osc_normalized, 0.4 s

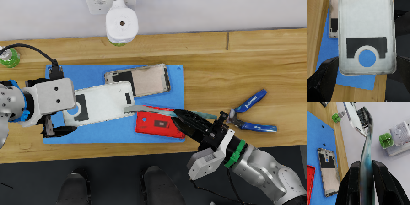R 240 -80 181, 53 84 -14, 50 -18 84, 15. L 251 125 179, 10 -56 -82, -98 -21 2, 69. Camera 144 9 864, 18 -6 -98, 1 -100 6

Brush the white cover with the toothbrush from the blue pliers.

[0.043, -0.019, 0.218, 0.026, 0.018, 0.018, 1.00, -0.010, -0.009, 0.029, -0.265, -0.102, 0.045, 0.30]
